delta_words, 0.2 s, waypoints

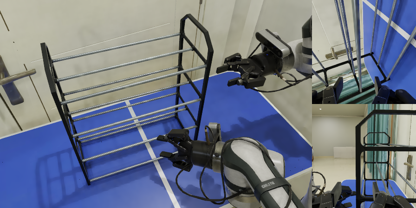R 206 538 613, -92 0 -40, -40 1 92, 60. L 17 719 485, -87 29 40, 15 92 -36, 60. Camera 888, 0 73 68, 100 0 0

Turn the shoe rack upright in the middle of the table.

done
